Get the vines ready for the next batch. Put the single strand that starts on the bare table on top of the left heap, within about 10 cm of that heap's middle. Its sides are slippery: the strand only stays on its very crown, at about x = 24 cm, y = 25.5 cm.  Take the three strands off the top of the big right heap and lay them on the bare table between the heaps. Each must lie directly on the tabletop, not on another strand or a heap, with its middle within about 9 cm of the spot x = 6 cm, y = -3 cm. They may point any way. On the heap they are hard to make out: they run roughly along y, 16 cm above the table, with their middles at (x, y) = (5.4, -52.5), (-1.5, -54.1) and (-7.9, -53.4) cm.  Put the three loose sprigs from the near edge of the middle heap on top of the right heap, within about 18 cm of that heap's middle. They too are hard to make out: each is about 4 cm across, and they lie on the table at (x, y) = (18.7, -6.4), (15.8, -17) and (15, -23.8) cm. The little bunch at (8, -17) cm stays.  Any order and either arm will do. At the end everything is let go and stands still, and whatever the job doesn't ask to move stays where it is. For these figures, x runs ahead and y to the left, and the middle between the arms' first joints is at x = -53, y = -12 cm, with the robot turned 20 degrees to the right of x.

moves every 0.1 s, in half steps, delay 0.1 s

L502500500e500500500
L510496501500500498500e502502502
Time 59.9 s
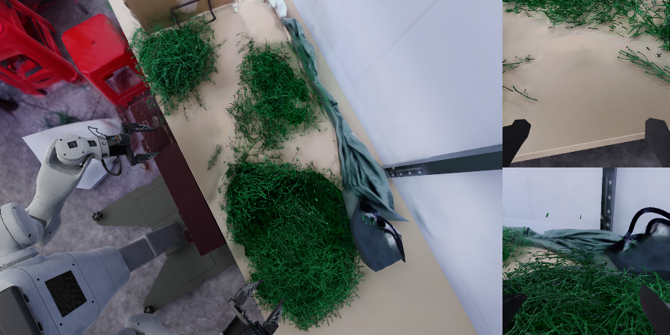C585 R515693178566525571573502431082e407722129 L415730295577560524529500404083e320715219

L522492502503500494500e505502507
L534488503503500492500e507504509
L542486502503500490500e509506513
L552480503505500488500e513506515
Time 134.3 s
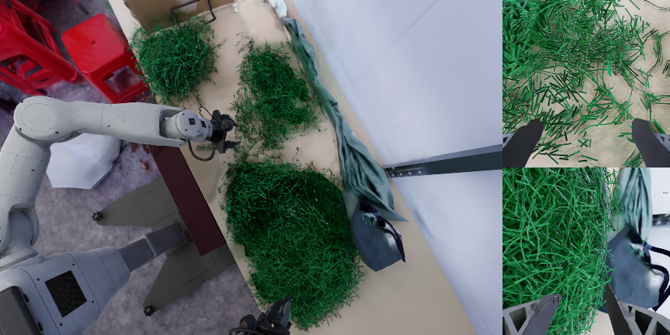C585 R524694172554566553557426535036e437650076 L488736302559580511517501401065e375654292

L496520504
L496520502500498500500
L496516502
L494516499
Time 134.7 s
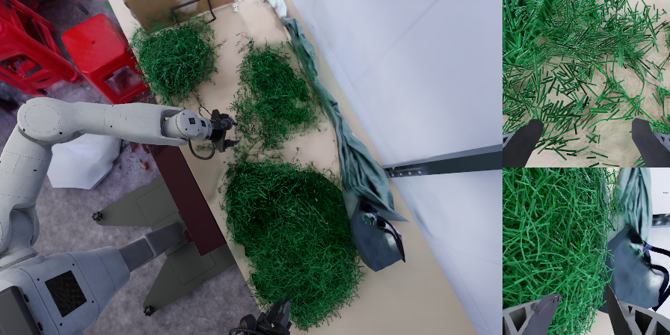C585 R524694172554566553557426535036e437650076 L487739304559580512518501402065e375656292

L496514502
L496514502
L496514500
L496510498
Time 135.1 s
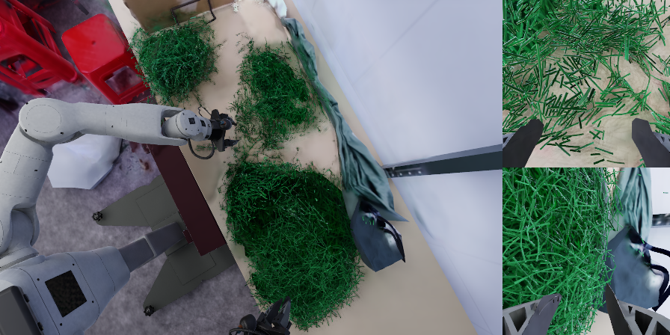C585 R524694172554566553557426535036e437650076 L486741304559580512519501402065e375656292

L498506498
L500504498
L500504498
L498504496
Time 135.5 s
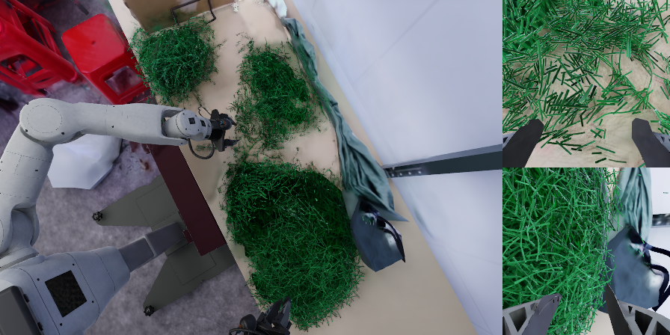C585 R524694172554566553557426535036e437650076 L486742305559580512519501402065e375657292

L498504496
L498502498
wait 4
L516522502
L530540503
L520534500
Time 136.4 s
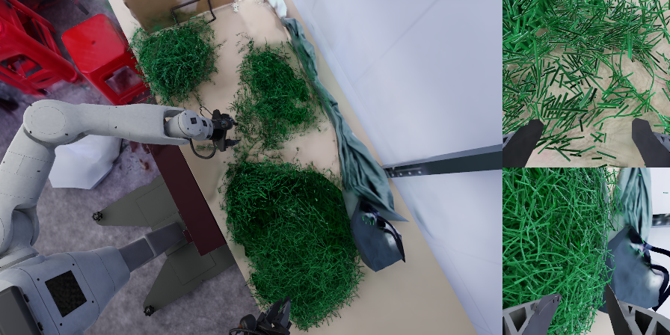C585 R524694172554566553557426535036e437650076 L488744305559580512519500402065e377658291

L518528500
L522528504498500500500
L520530500
L514524501
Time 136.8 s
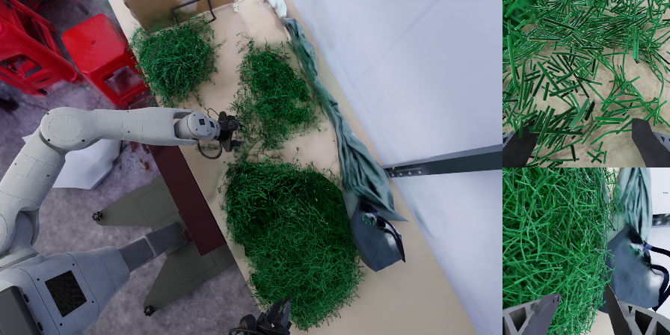C585 R524694172554566553557426535036e437650076 L493751305559580510518499402065e383662288

L512518499
L510514501
L510512501
L508510501
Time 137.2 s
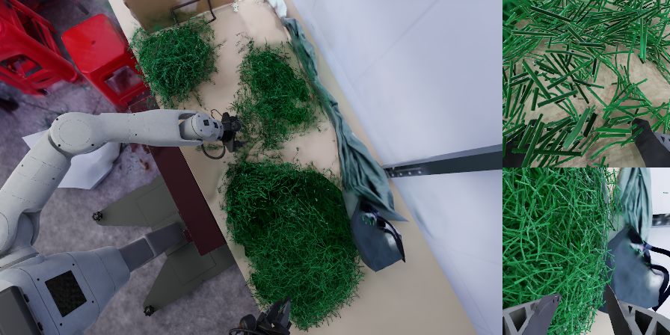C585 R524694172554566553557426535036e437650076 L494754305559580510518499402065e386664286

L506508501
L506508501
L508508501
L506506501
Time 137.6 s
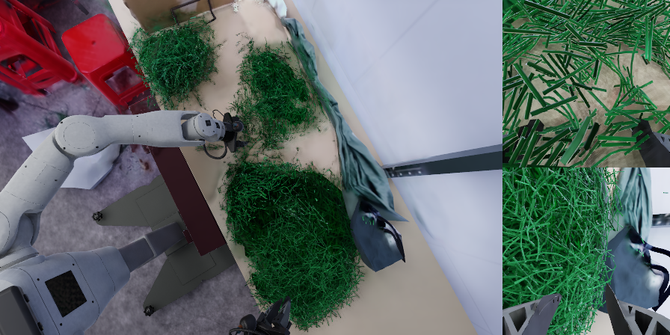C585 R524694172554566553557426535036e437650076 L496756305559580510518499402065e388666284

L504504500
hold
hold
hold
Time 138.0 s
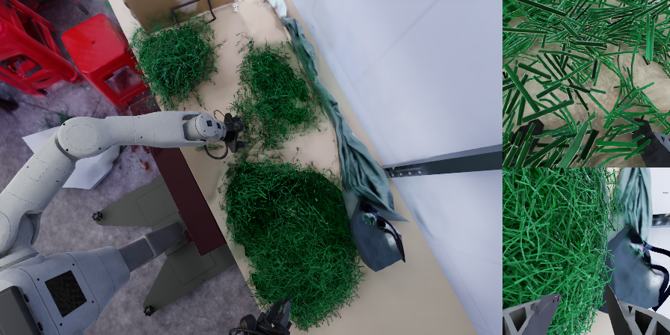C585 R524694172554566553557426535036e437650076 L496757305559580511518499402065e389666284

hold
L500498500500500500460
L500498500500500500460
L500498500500500500460
L500498500500500500464
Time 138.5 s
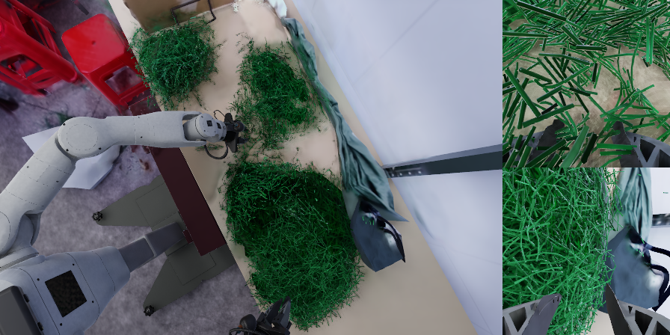C585 R524694172554566553557426535036e437650076 L496756306559580511518499402038e389666284

L500498500500500500464
L500500500500500500464
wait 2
L502474496
L505450490500504500490
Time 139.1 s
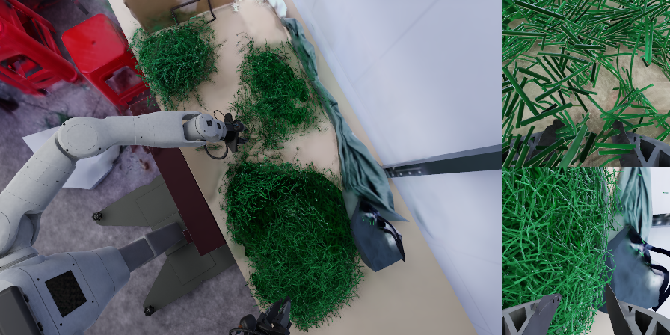C585 R524694172554566553557426535036e437650076 L496756305558581510518500402038e388664284

L516418483500506498490
L518402480500508498490
L521394472500508496490
L521396470500508496490
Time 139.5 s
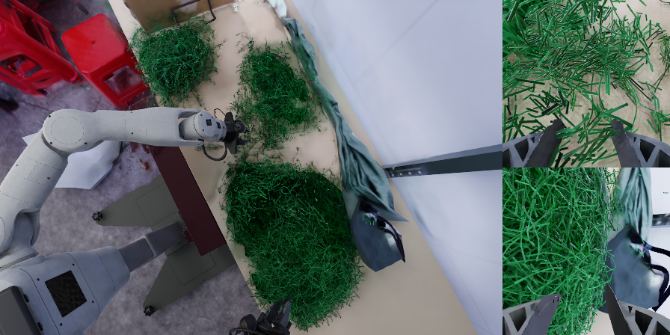C585 R524694172554566553557426535036e437650076 L498739300559581507513500401038e386657287

L522400460500510498490
L522402456500510498490
L526408444500510498490e502474500
L526414438500510498490e506478497
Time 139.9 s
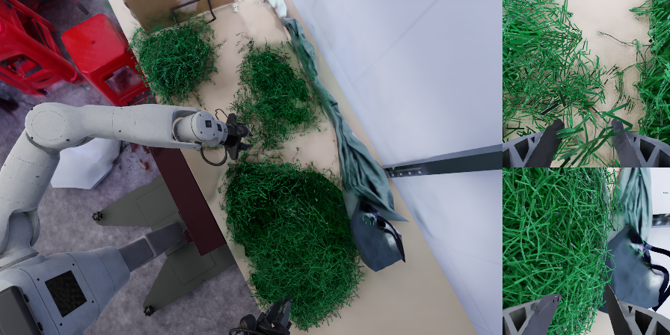C585 R524694172554566553557426535036e437650076 L501720291559581503506500400038e386649287

L527428426498510496490
L526434418498510496490
L524452420500510498490
L523462428500508498490
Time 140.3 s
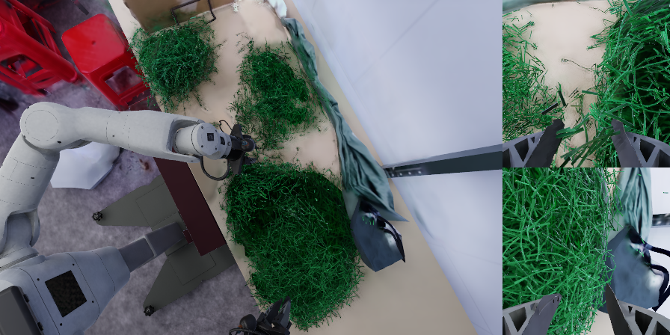C585 R524694172554566553557426535036e437650076 L506708276560580499499500400038e388645286

L516472435500508500490
L517478433500508500490e524474480
L519484430500506498490e526474478
L516486435502506498490
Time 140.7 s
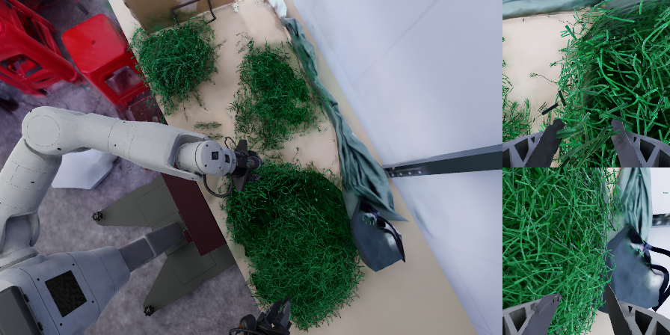C585 R524694172554566553557426535036e437650076 L510704263560580497495500400038e393642282

L515492433500508500490
L517494429500508500490
L517494431
L517496431498506500490
